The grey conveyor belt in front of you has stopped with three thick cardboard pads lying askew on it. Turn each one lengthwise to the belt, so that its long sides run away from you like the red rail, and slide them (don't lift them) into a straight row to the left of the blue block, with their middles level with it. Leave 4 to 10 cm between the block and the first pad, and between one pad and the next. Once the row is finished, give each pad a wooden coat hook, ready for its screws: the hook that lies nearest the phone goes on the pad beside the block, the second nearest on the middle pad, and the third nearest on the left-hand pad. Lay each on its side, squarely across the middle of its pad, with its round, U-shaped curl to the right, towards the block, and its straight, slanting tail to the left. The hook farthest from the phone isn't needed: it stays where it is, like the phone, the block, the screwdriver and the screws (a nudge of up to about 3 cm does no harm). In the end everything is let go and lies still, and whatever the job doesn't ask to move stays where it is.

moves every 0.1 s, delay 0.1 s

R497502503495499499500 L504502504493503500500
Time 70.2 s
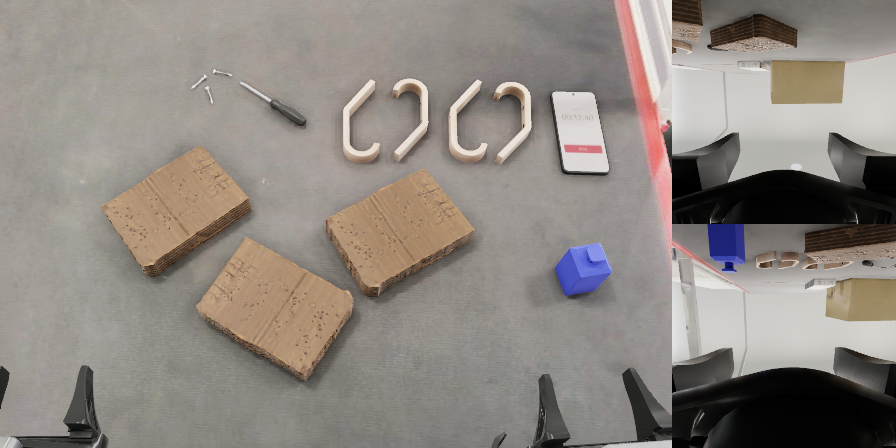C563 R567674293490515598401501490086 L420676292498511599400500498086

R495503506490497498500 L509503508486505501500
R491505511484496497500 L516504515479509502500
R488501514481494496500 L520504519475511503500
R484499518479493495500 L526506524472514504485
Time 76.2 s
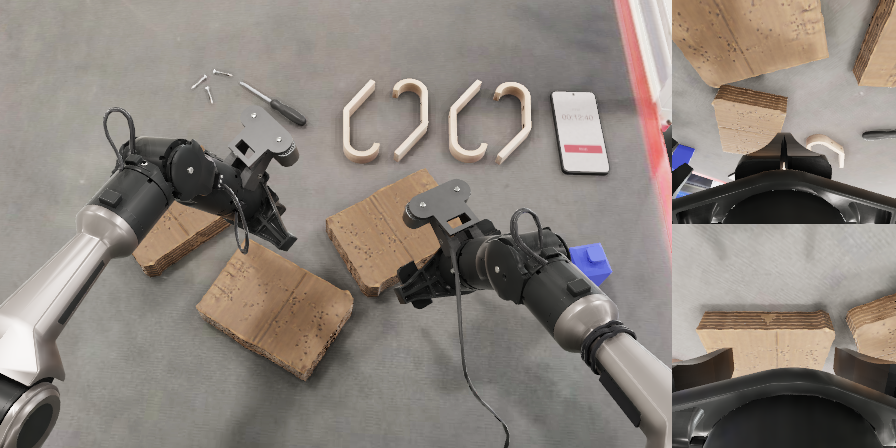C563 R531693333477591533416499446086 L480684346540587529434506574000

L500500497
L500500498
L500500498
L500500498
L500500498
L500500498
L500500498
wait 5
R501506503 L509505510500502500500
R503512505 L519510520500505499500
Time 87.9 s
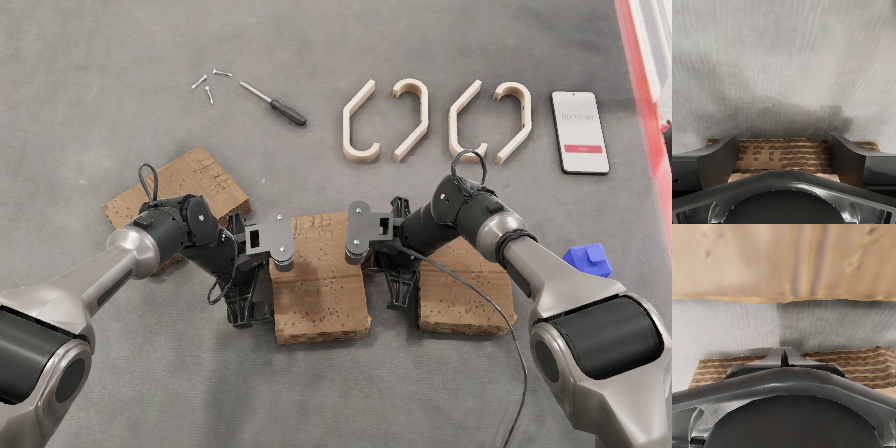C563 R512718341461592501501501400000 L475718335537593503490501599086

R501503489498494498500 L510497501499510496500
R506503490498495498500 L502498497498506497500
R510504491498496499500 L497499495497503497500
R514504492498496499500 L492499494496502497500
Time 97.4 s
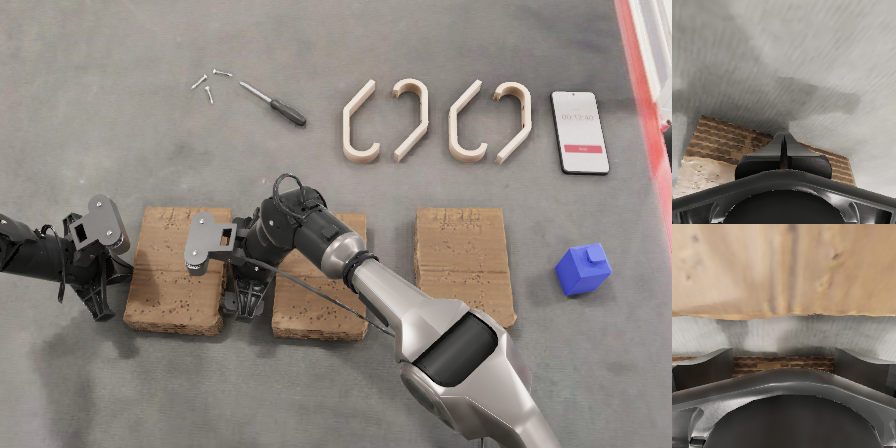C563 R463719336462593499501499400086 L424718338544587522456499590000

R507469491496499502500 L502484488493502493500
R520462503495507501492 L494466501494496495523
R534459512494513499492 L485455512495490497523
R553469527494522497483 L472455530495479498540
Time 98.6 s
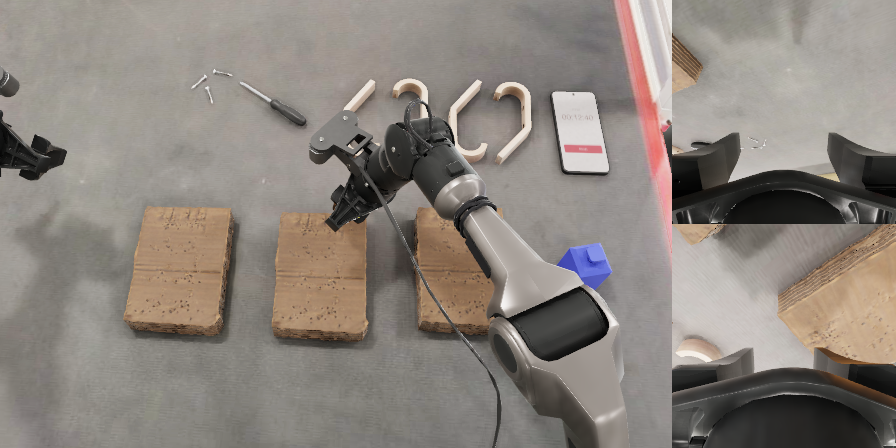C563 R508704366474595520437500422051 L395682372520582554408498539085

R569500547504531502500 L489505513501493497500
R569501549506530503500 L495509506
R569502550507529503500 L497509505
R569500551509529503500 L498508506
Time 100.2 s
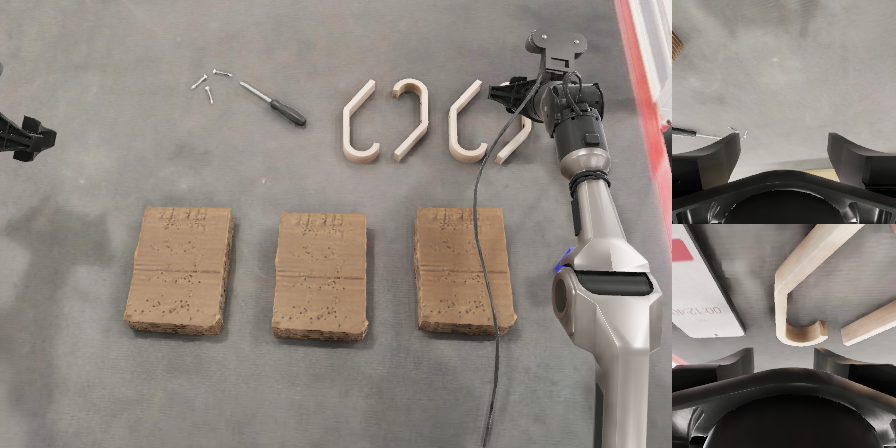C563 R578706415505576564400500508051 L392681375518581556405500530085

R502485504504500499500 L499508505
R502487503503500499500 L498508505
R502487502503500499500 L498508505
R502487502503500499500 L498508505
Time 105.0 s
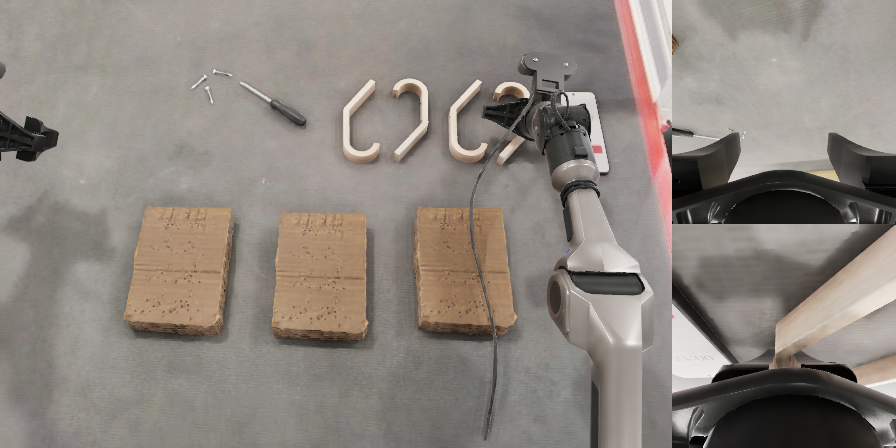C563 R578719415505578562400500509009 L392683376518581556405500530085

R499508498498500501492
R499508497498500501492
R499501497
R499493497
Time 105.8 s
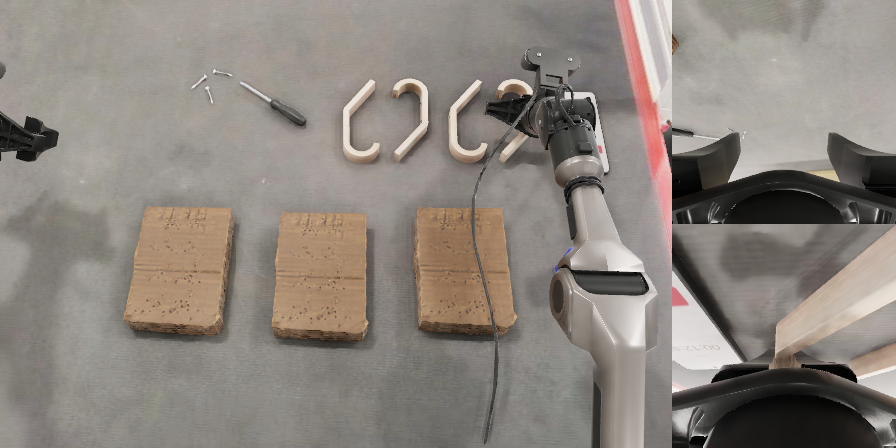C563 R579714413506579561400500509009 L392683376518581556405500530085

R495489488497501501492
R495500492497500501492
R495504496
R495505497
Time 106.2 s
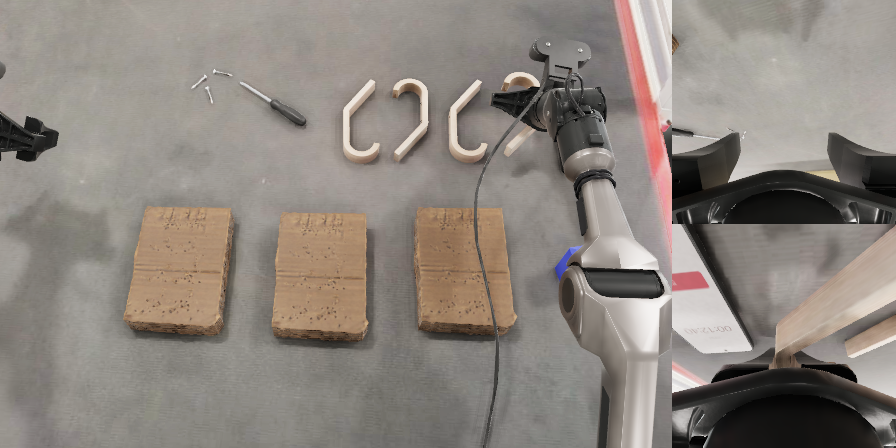C563 R579708411506580560401499512009 L392683376518581556405500530085

R495504498
R495503498
R495503498
R495503498
R495503498
R495502498
R495502498
R495501499
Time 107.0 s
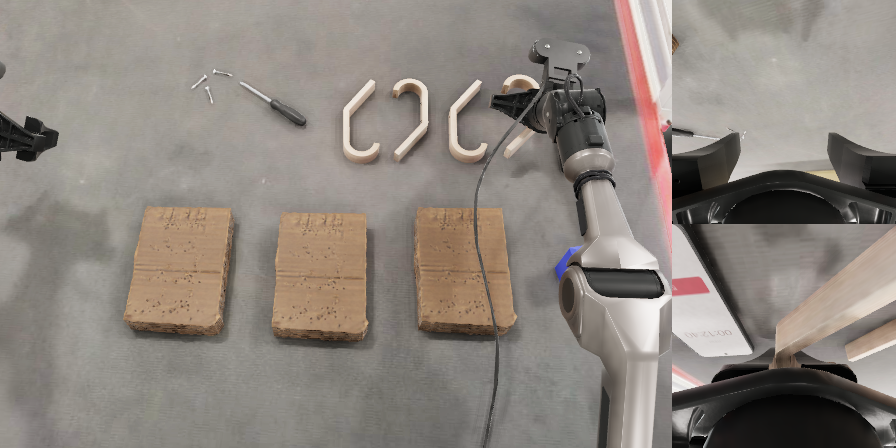C563 R579709410506580559401499512009 L392683376518581556405500530085

R496501499
R495501499
R496501499
R496501499
R496501499
R496501499
R496501499
R496501499
R497501499
R498501499
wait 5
R495501486495505501492
R492502474491509502492
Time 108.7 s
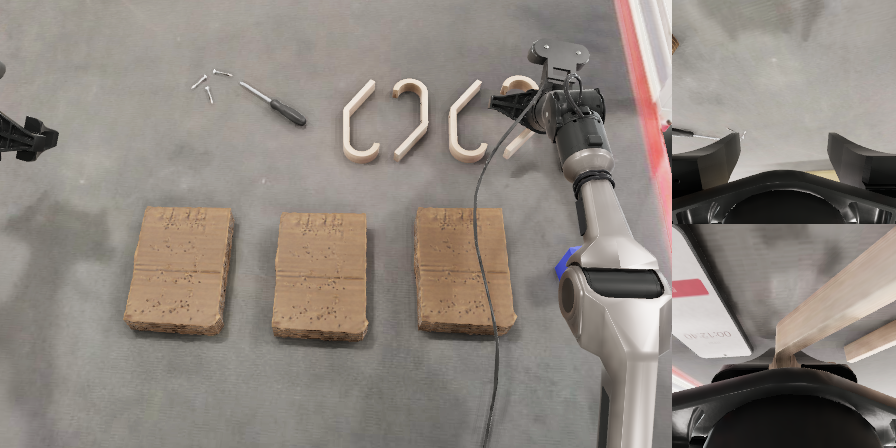C563 R578709410506581558401499512009 L392683376518581556405500530085

R487502455487517503492
R485502442486521502492
R485502431487525499492
R486503426488527496492
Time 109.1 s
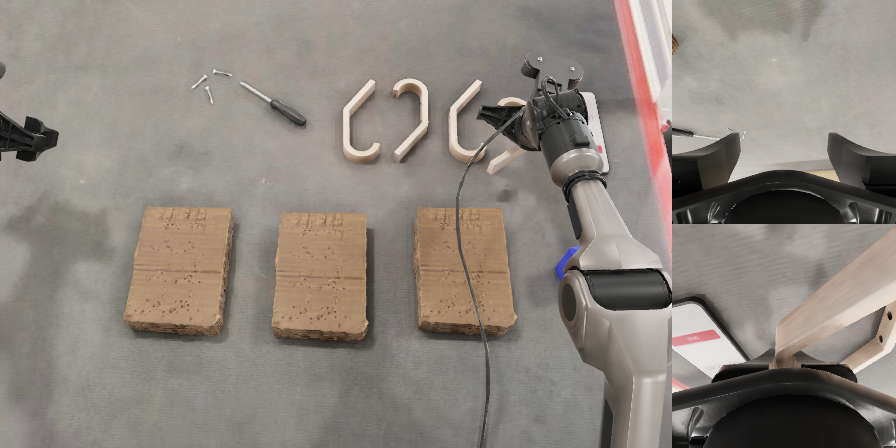C563 R573708395512588546404498529009 L392683376518581556405500530085

R488502425491527493492
R491503424493527490492
R494503424497524487492
R496503424500523484492
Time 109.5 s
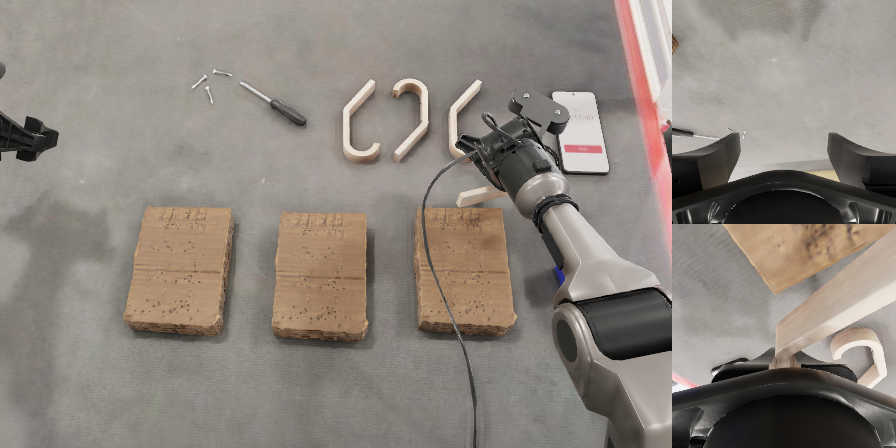C563 R564704372526590536416503554009 L392683376518581556405500530085

R498504427504519481492
R500504430507516479492
R504508441507512480492
R508510451507509481492
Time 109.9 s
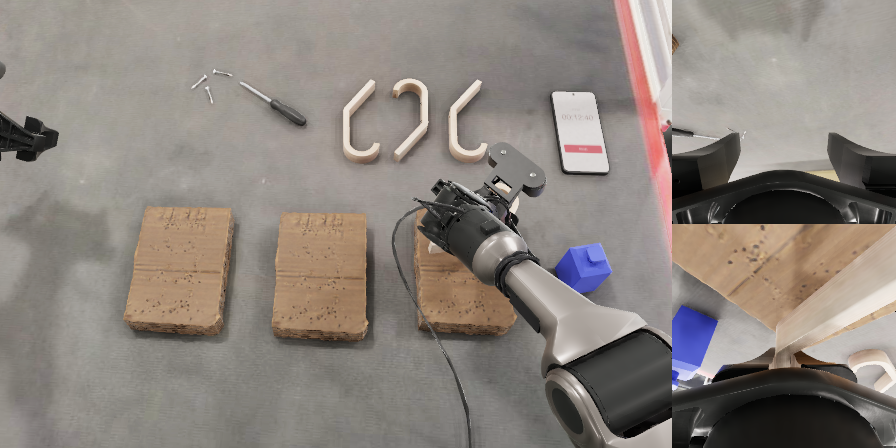C563 R556702350541583538427505568009 L392683376518581556405500530085

R516518469504506483492
R521524481501504483492
R523524490499503485492
R522524494497503485492
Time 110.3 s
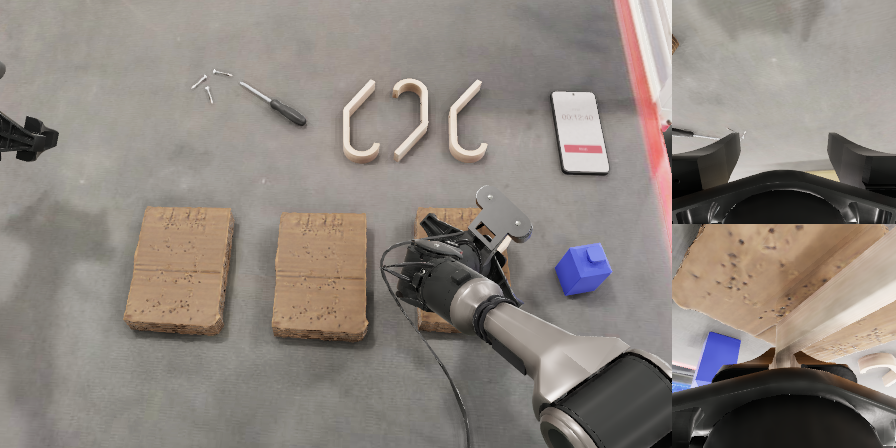C563 R554705342546578543431501572009 L392683376518581556405500530085

R522520494496502485530
R522516493495502485530
R522513493495502485522
R522512493494502485500
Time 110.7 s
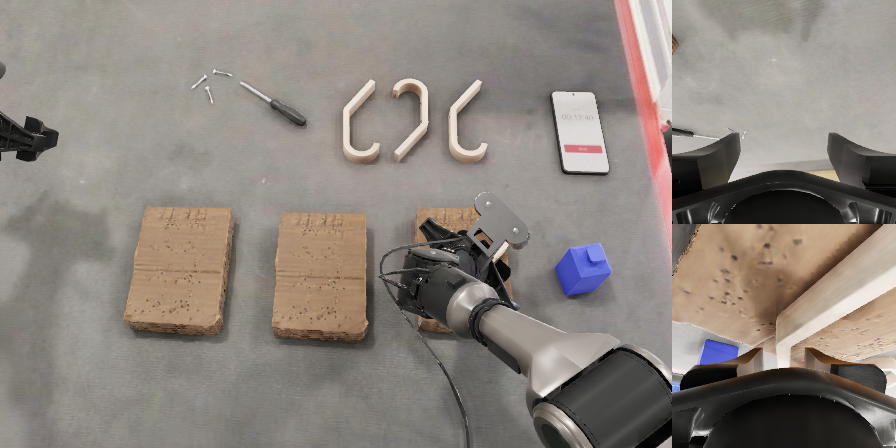C563 R554707342546577544431500572036 L392683376518581556405500530085

R523512493494502485500
R523512493494502485500
R523512493494502485500
R520499491494502485500
R518486489494502485500
R513477487488504492512
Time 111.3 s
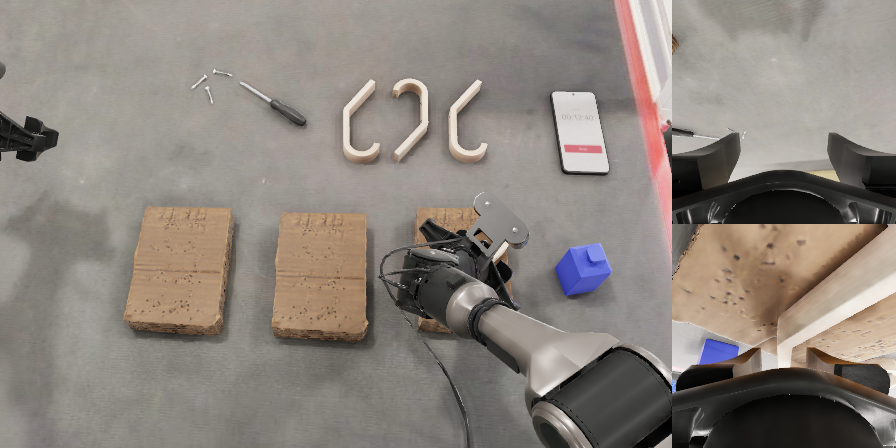C563 R554707342547577543430502572038 L392683376518581556405500530085

R509471486482507500512
R509483487474507510506
R512498486468507517500
R511510486468503522500
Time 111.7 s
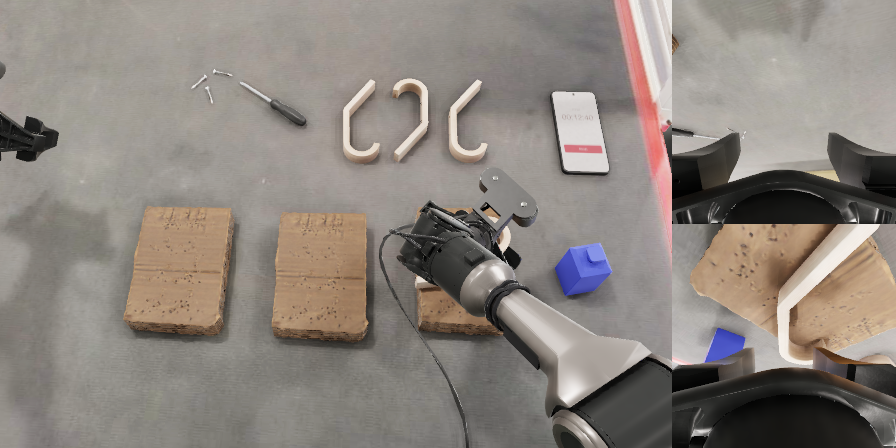C563 R552698341539587530432505573049 L392683376518581556405500530085

R507514487471499525500
R504516488477497522500
R502516489481496519500
R501516490486498511500
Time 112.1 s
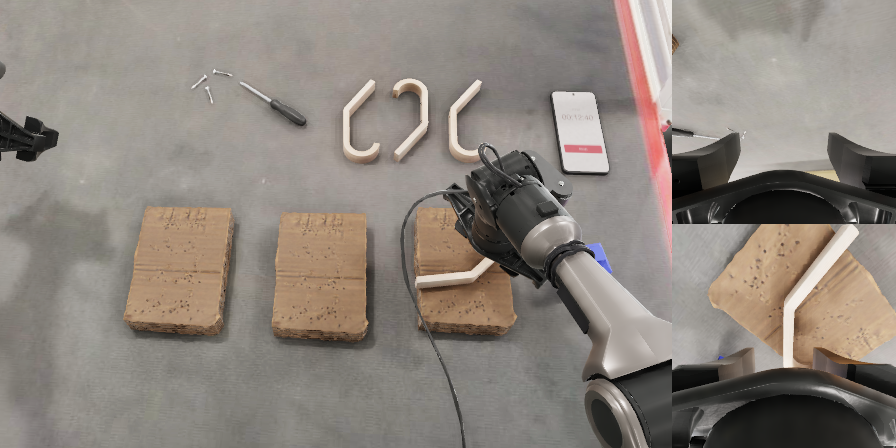C563 R553698340511599510430501571049 L392683376518581556405500530085

R502515490489499505500
R502515491491500501500
R502514491492500499500
R503514491492501499500
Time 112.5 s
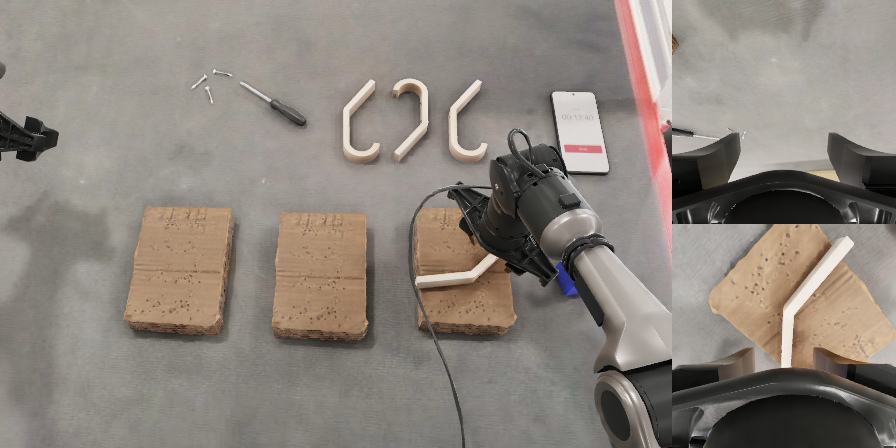C563 R552698339503600506428498570049 L392683376518581556405500530085

R503514491492501499500
R503514491492501499500
R503514491492501499500
R503514492492501499500
R503514492492501499500
R503512493493501499500
R502509494495501499500
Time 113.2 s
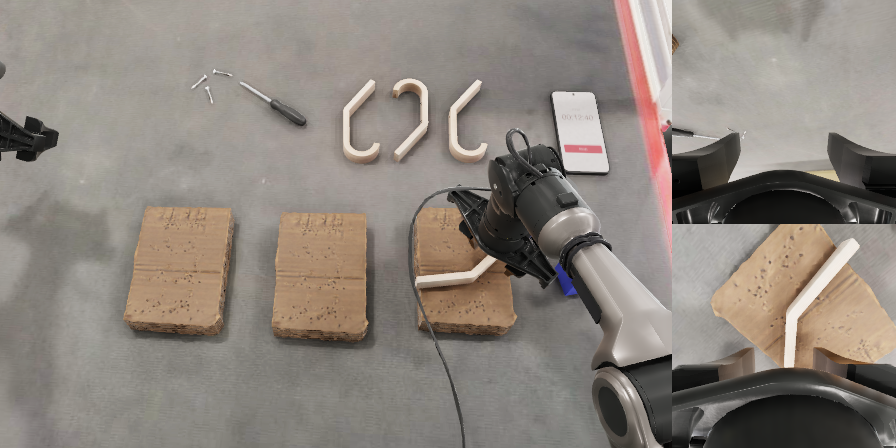C563 R553699338503600504428500570049 L392683376518581556405500530085

R502509494495501499500
R502509495495501499500
R502509494495501499500
R502509494495501499500
R502509494495501499500
R502509494495501499500
R502509494495501499500
R502507495496501500500
R501505497497501500500
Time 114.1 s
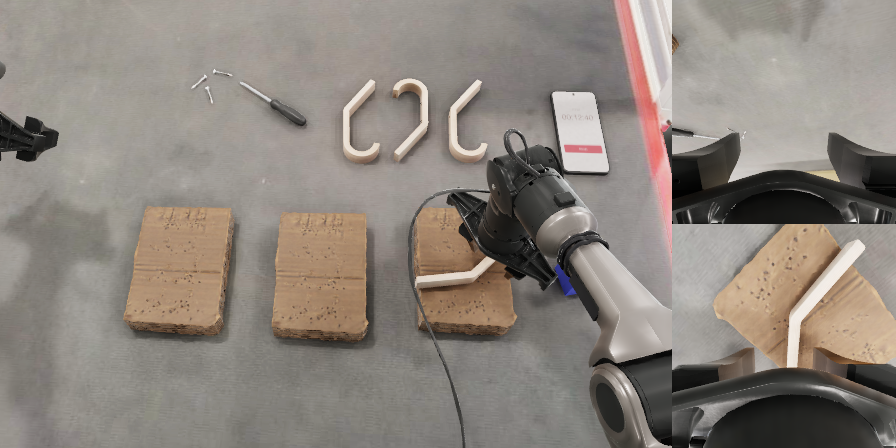C563 R553701338504600501428502570049 L392683376518581556405500530085

R501502498
R501502498
hold
hold
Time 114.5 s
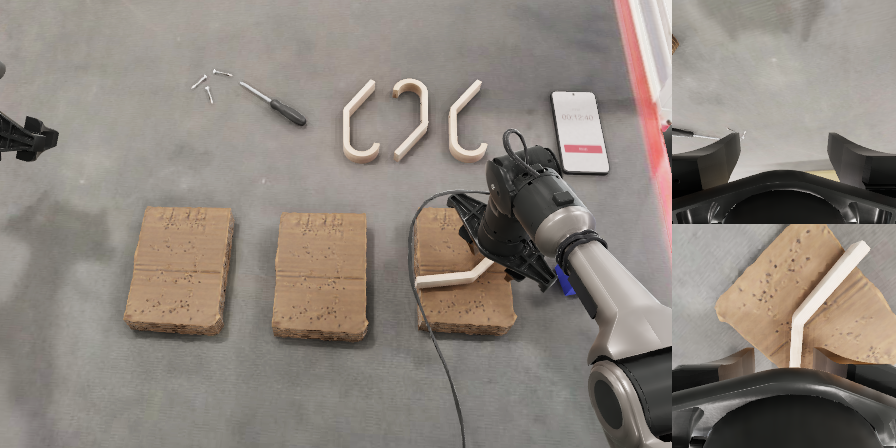C563 R553701337504600500429503570049 L392683376518581556405500530085

R499505507502501501500
R497510516504501502500
R497517515504501502500
R498522512504501502500
R499521507
R500520503
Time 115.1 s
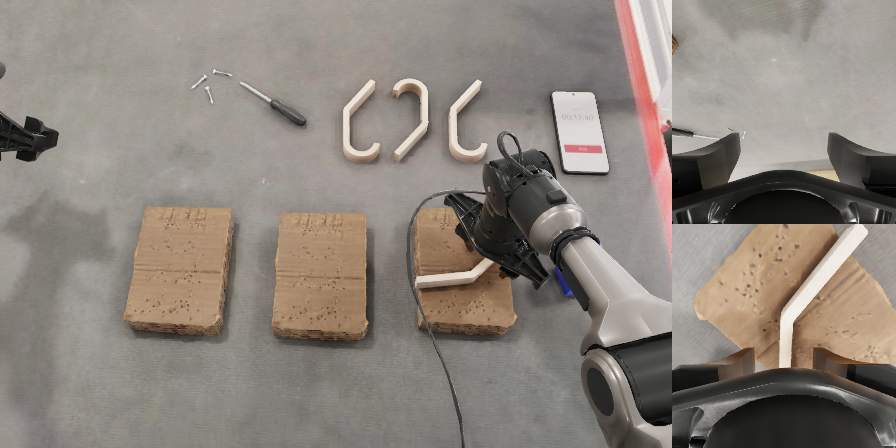C563 R553706340503600502429500571049 L392683376518581556405500530085

R500513502501501500460
R500506501501501500460
R500502501501500500465
R500501501501500500485
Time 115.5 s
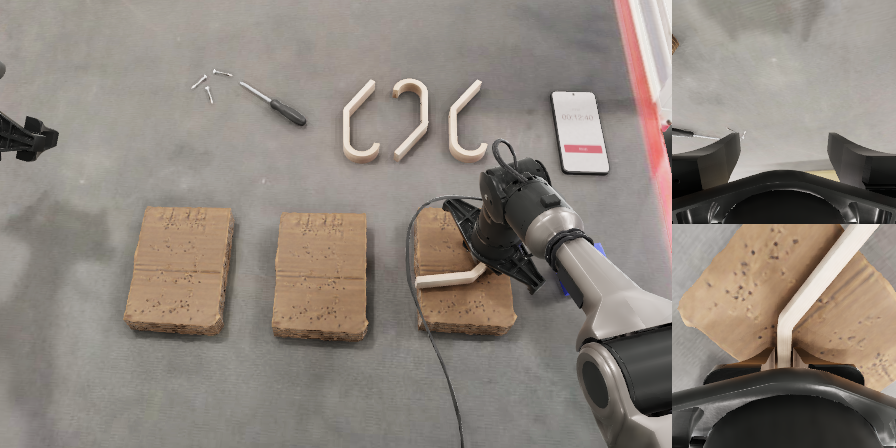C563 R553710341503600503430500571012 L392683376518581556405500530085

R500502500500500500491
R500502500500500500492
R500501500501500500492
R500493500501502500492
R499484499500505500492
R498483497500514501492
R496483495501523502492
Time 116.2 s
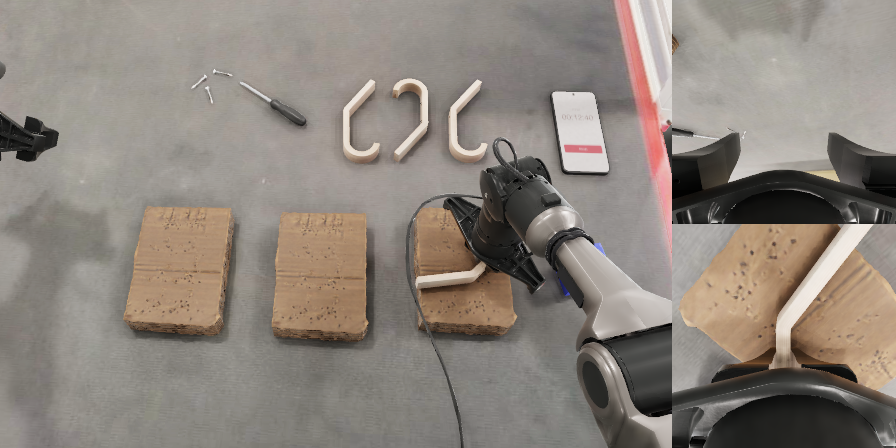C563 R553709341503600502432500573009 L392683376518581556405500530085

R494487493502530502492
R493489492502533502492
R492491492502534502492
R492493491502534502492
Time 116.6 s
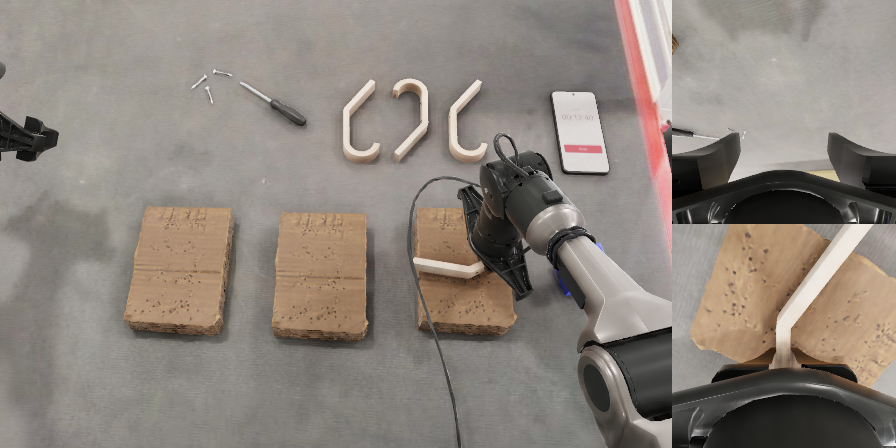C563 R552707339503600501459500591009 L392683376518581556405500530085

R492495492501529501492
R493497492501525501492
R495501493500519500492
R496505494499514500492
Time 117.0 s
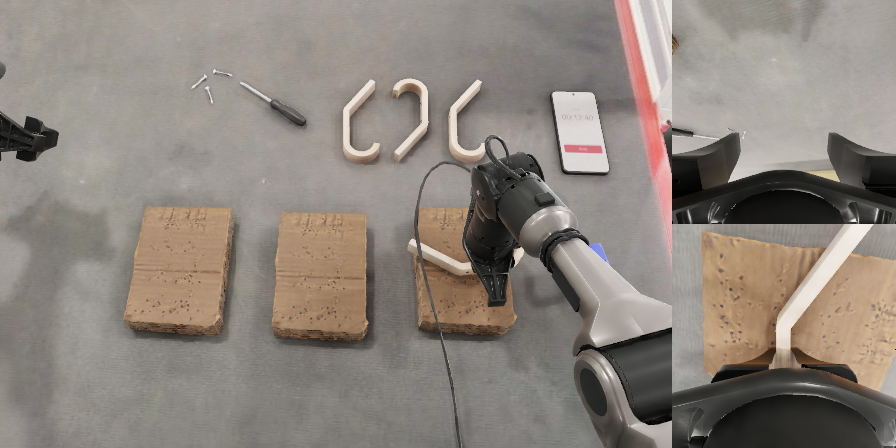C563 R550707338503600502490498600009 L392683376518581556405500530085

R497509494498508499492
R498513494497504499492
R498511495497501499530
R498507496498500499530
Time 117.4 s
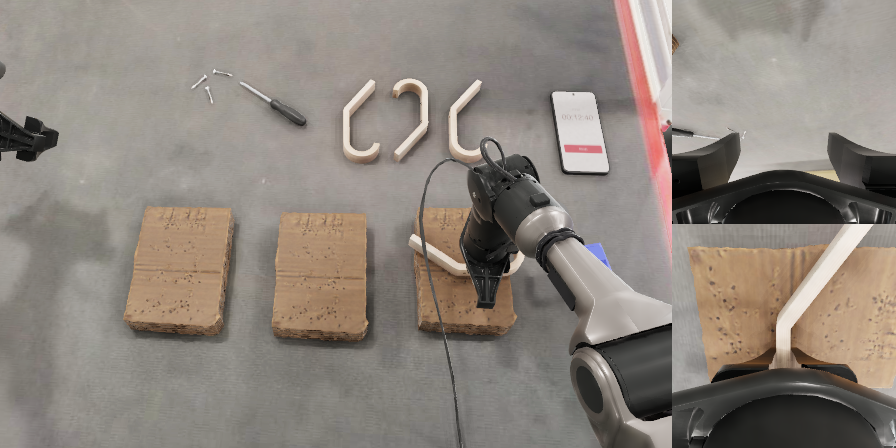C563 R550709337504600501500499600013 L392683376518581556405500530085

R498504497499500500522
R498502497
R498502497
R498502497
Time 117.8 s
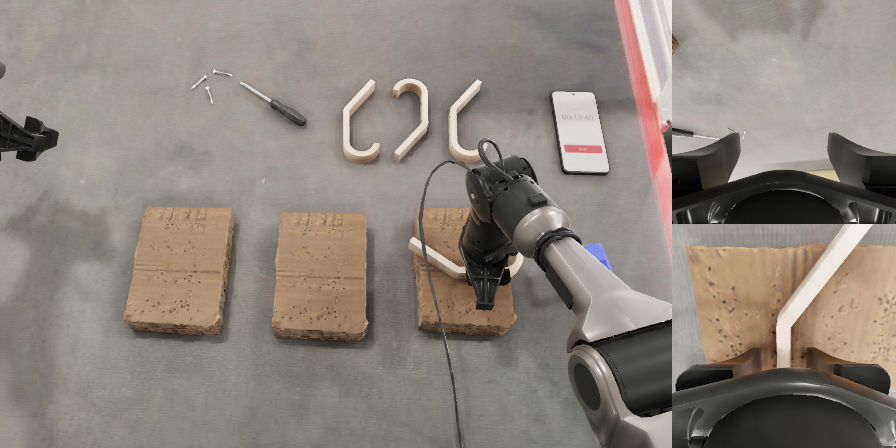C563 R550709337504600500501500600038 L392683376518581556405500530085

R498502497
R498490498502499501500
R497479498505499501500
R496469514510490502500
R496463529514483502500
R496468545515473500500
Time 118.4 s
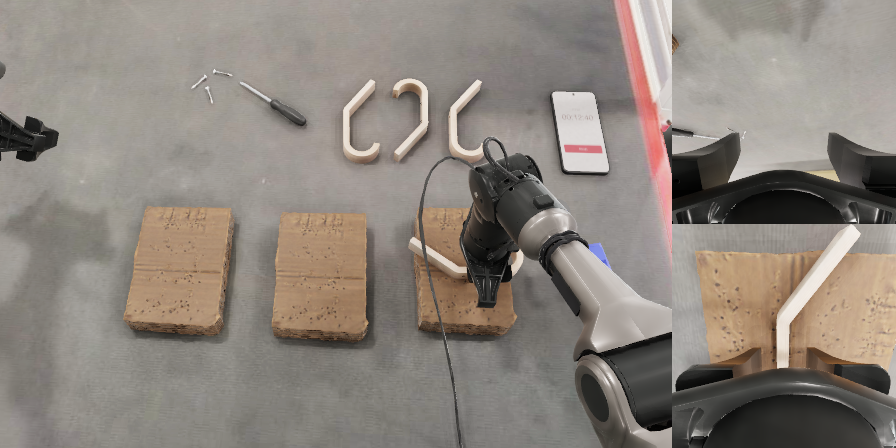C563 R549705338502600505496495600038 L392683376518581556405500530085

R497473556517469498500
R499480562517466495500
R500486564517466492500
R500488565517466490500
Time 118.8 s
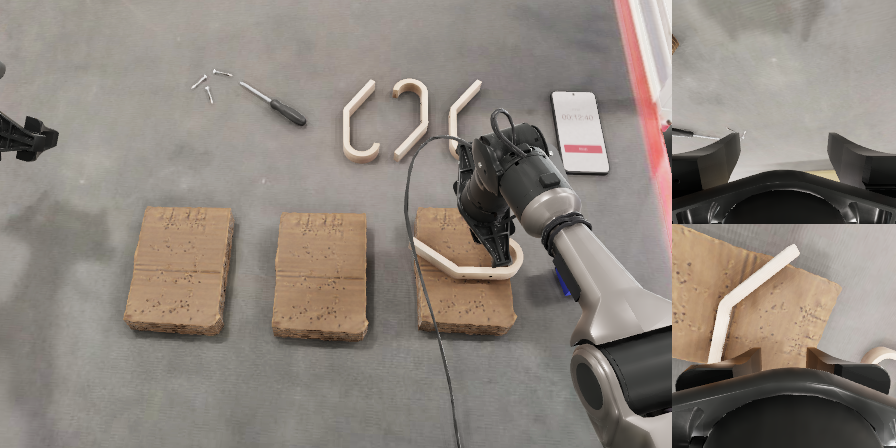C563 R547698353499598519465482592038 L392683376518581556405500530085

R500486566518466489500
R500483567519467488500
R500480567521467487500
R499477567522468485500
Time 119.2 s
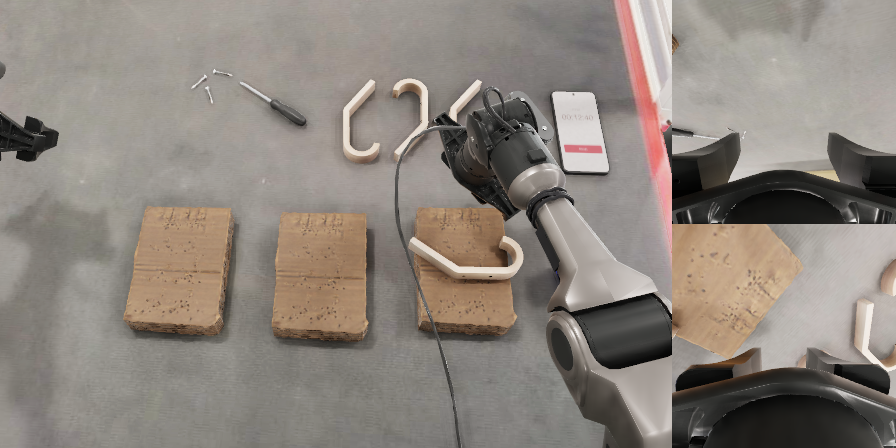C563 R546699372499595530432477570038 L392683376518581556405500530085

R499474567523469484500
R499470567524470483500
R499467567526470483500
R500464563526473483500
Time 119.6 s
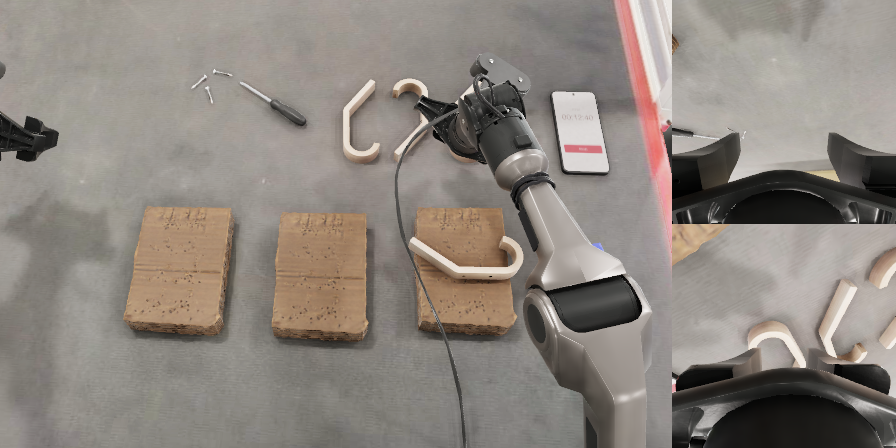C563 R546701390500590544410481539038 L392683376518581556405500530085

R499460560527476483500
R500458553526480485500
R499455547526482486500
R500455534521488492500
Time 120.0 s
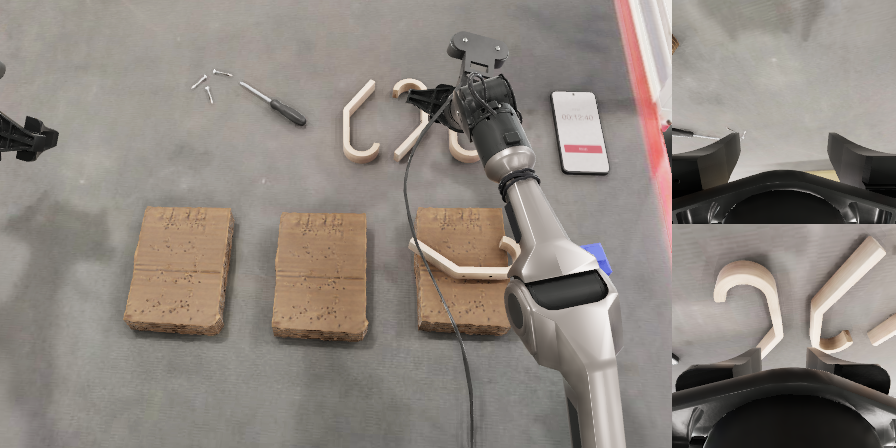C563 R545702405501583556401493512038 L392683376518581556405500530085

R501455523518494496500
R502454516515497499500
R501454514514498501500
R500453514514498501500
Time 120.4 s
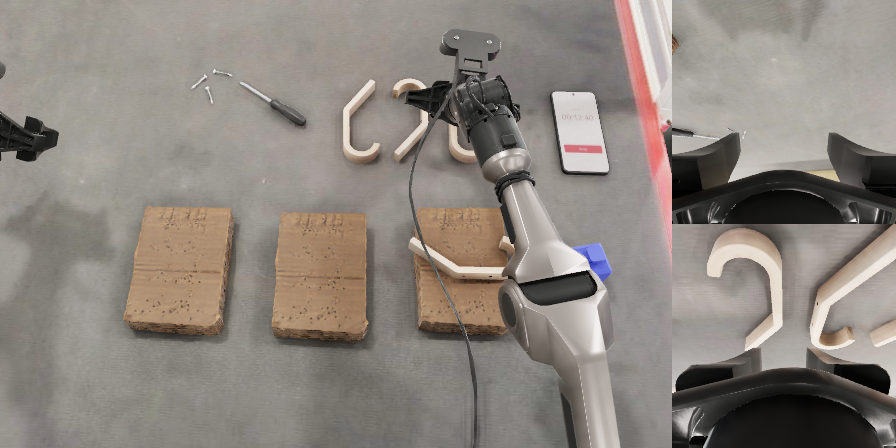C563 R545703408502580560400499504038 L392683376518581556405500530085

R500453514514499501500
R500454513514499502500
R501456512513499502500
R501456511513499501500
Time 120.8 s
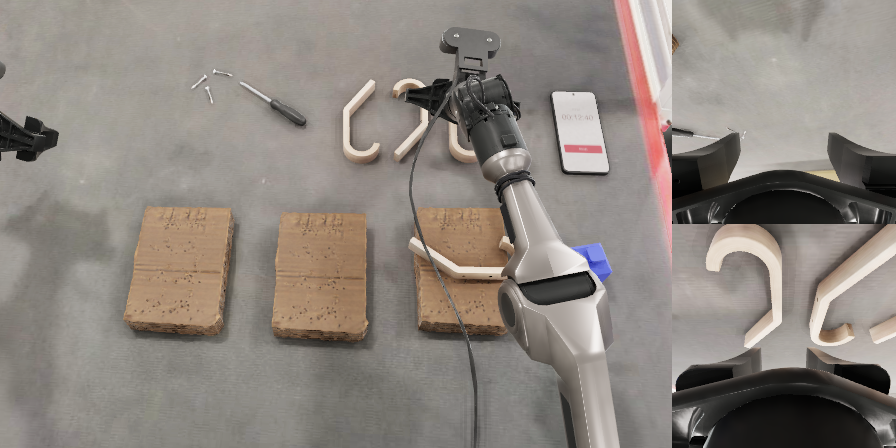C563 R545702409501579561400499504038 L392683376518581556405500530085

R501453512514499502500
R500453512514499502500
R500450513514499502500
R500448514515499502500
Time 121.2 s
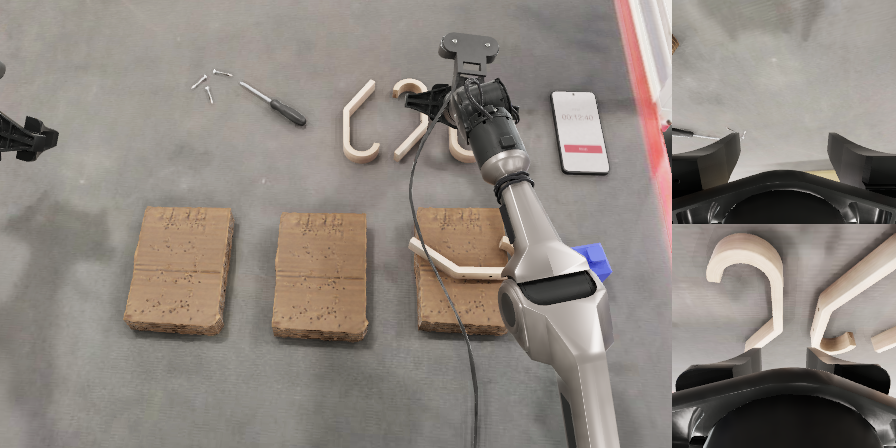C563 R545704408502580560400500503038 L392683376518581556405500530085

R501447513515499502500
R501451512514499502500
R501451513514499502500
R501449513514499502500
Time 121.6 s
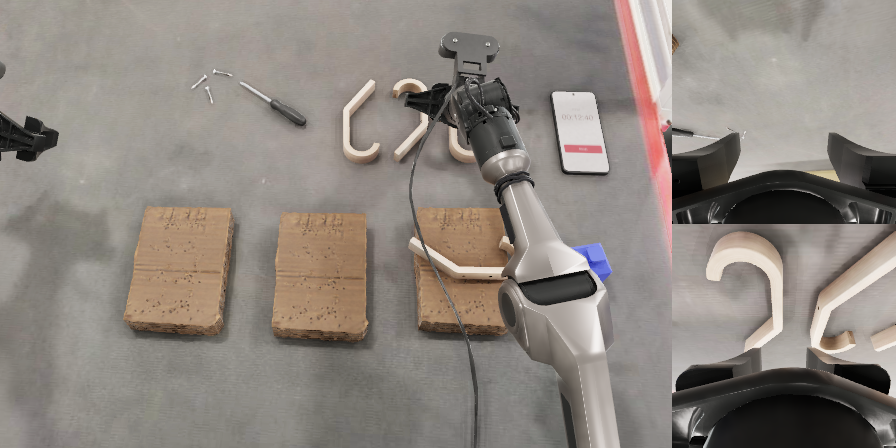C563 R545704408502580560400499503038 L392683376518581556405500530085

R500448513514499502500
R500450513514499502500
R500452512513499502500
R501455512513499502500
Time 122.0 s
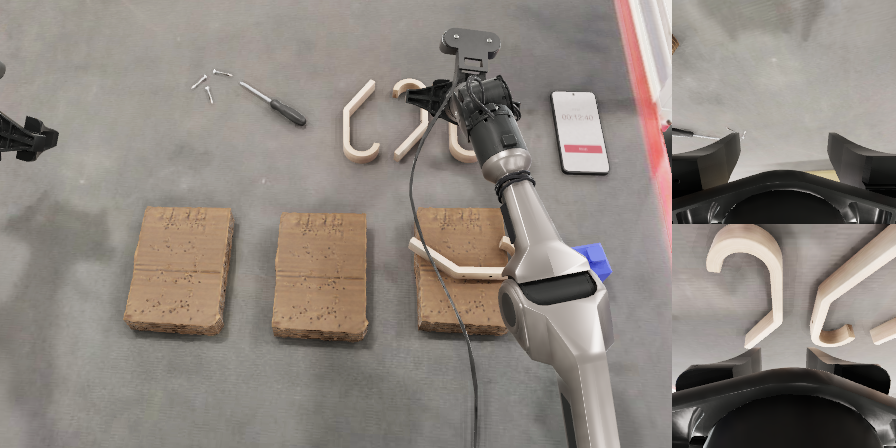C563 R545702409501579561400499504038 L392683376518581556405500530085

R501455512513499501500
R500456511513499501500
R500456511513499502500
R500456511513499502500
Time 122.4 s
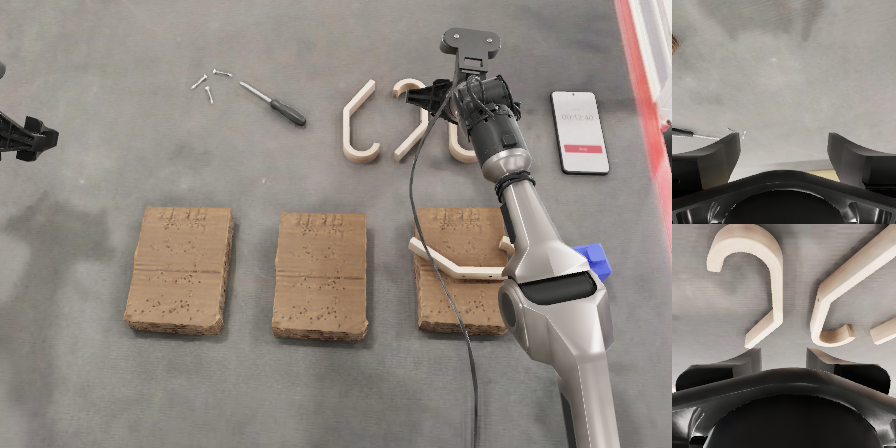C563 R546703409502580561400499504038 L392683376518581556405500530085

R500452513514499502500
R500449513514499502500
R500448513515499502500
R500450513514499502500
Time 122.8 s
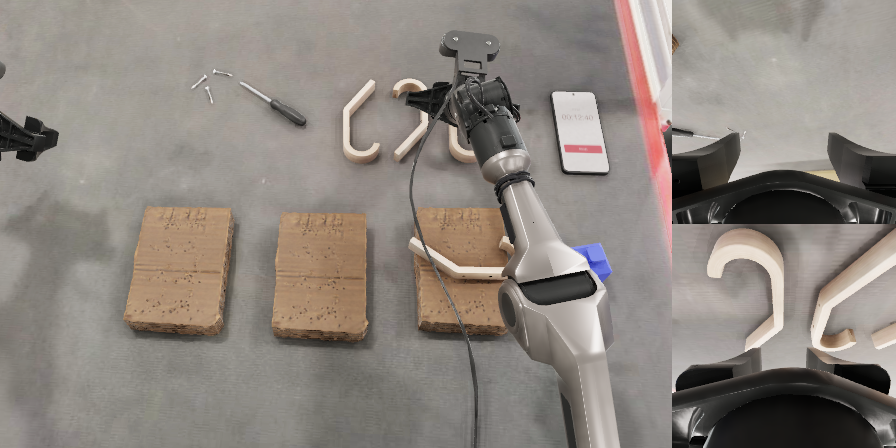C563 R546703409502580560400499504038 L392683376518581556405500530085

R500452512514499502500
R500451513514499502500
R500452512514499502500
R500451513514499502500
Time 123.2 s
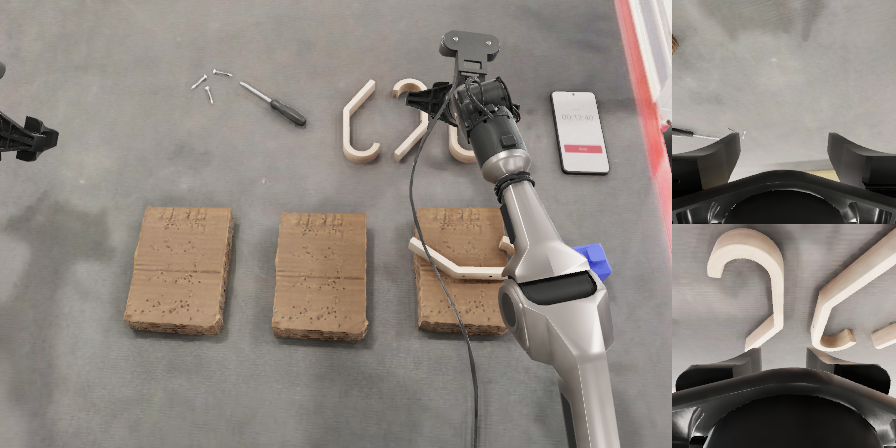C563 R546703409502580560400499503038 L392683376518581556405500530085

R500500500500500500500
R500500500
R500493502
R498478507507499501500
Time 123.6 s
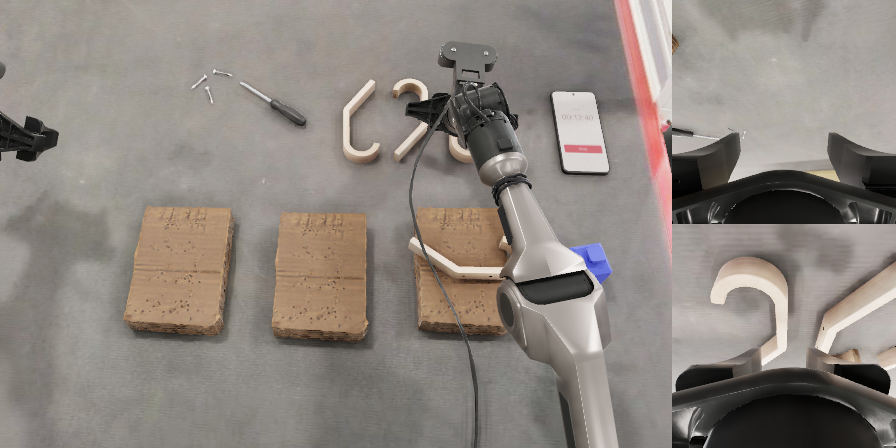C563 R546711406503584554400501504038 L392683376518581556405500530085

R497464511510499502500
R496460512511499503500
R496460513511499503500
R496460513511499503500
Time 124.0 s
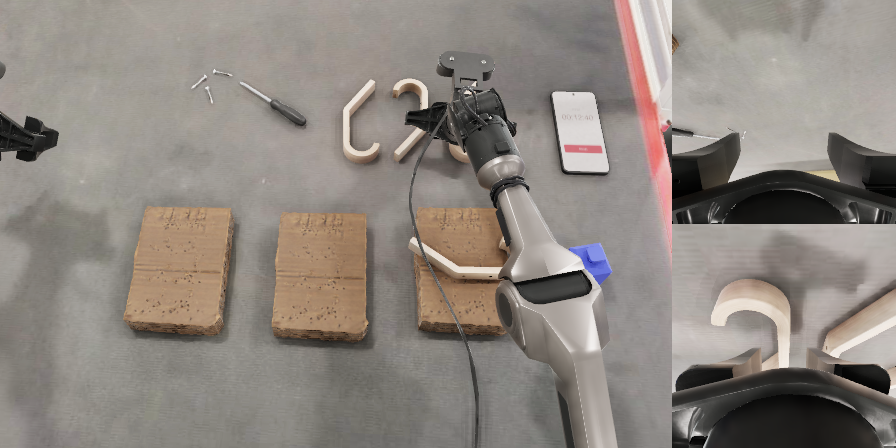C563 R547713405504585552400502504038 L392683376518581556405500530085

R497460513511499502500
R497460512511499502500
R497461512511499502500
R497461513512499502500
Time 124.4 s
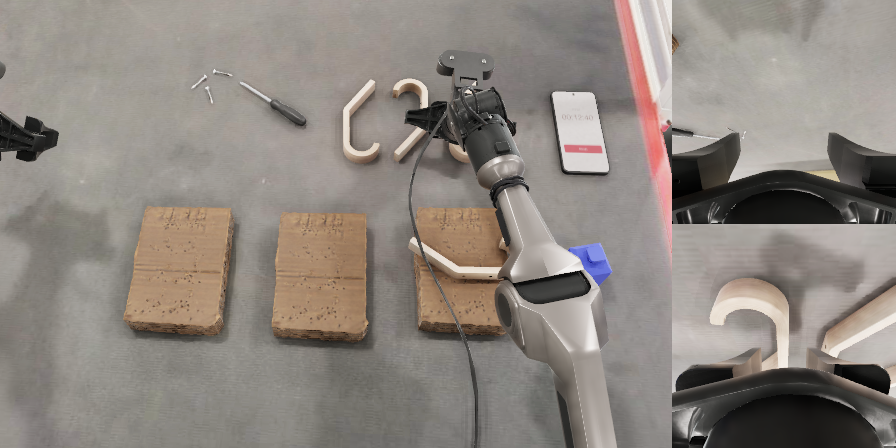C563 R547713405504585552400501505038 L392683376518581556405500530085

R497461513512499502500
R497460513512499502500
R496457514512498502500
R496457514513498502500
R497456514513499502500
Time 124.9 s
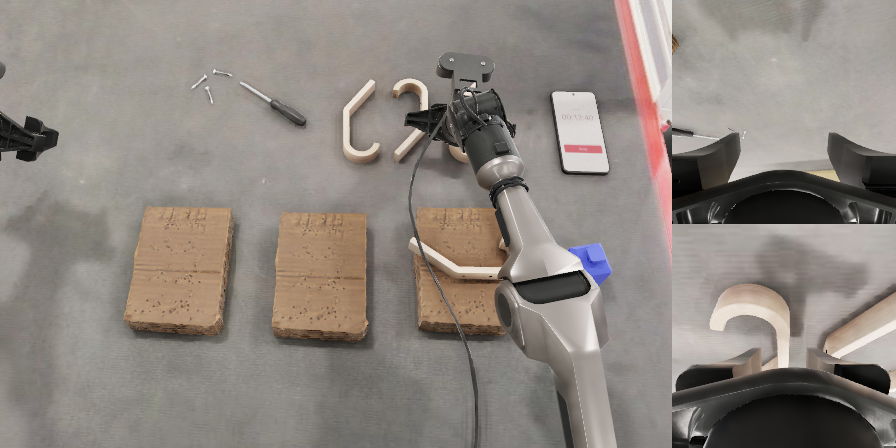C563 R547714405504586551400502505038 L392683376518581556405500530085

R497458513512499502500
R496455514513499502500
R496455515513498502500
R496455515513498502500
R497454515513499502500
R497454515513499502500
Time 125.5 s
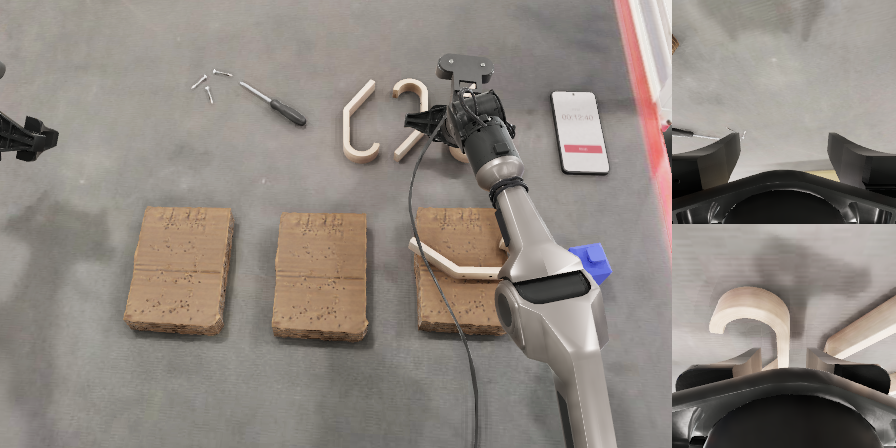C563 R547715405504586551400502505038 L392683376518581556405500530085

R496455514513499502500
R497458513512499502500
R497458513512499502500
R497458513512498502500
R497458513512499502500
R497458513512499502500
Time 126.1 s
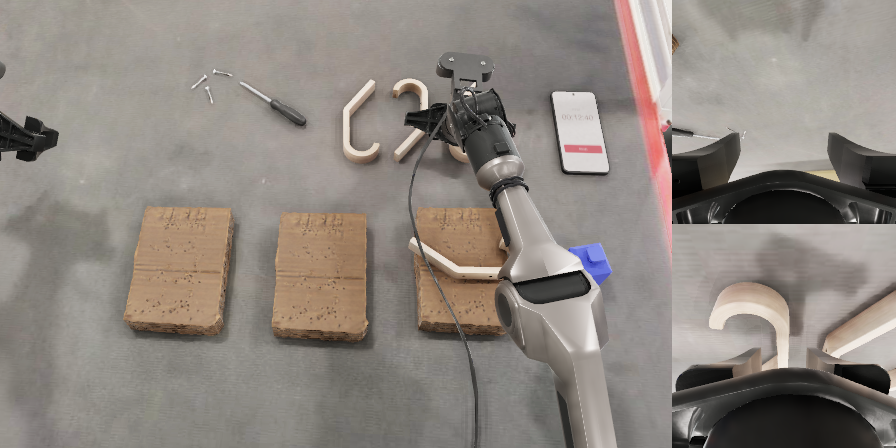C563 R547714405504586551400502505038 L392683376518581556405500530085

R497457514512499502500
R497456514512499502500
R497456514512499502500
R497459513512499502500
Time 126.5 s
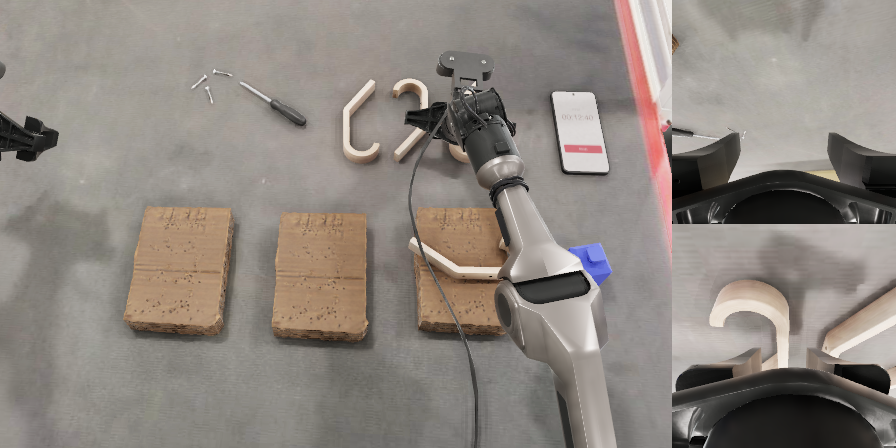C563 R547713405504585552400501505038 L392683376518581556405500530085

R497461512512498502500
R497461512511498502500
R496458514512499502500
R496454515513499502500
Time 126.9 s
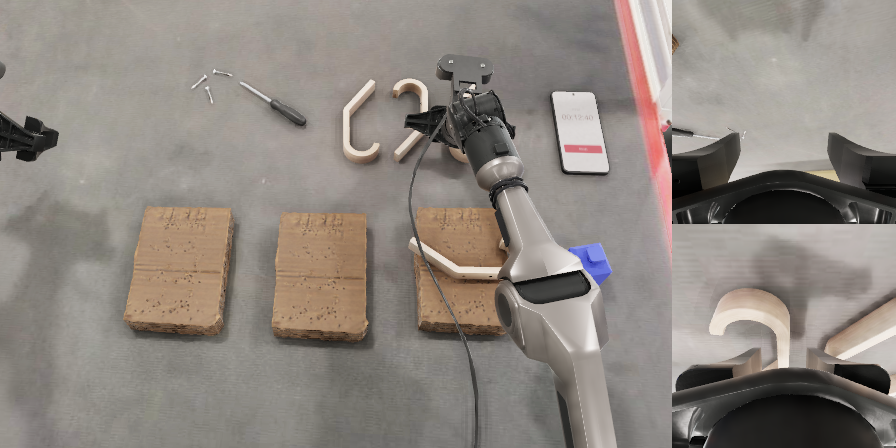C563 R547714405504586551400502505038 L392683376518581556405500530085

R497457514512499502500
R497460513512499502500
R497460512512499502500
R497460513512499502500
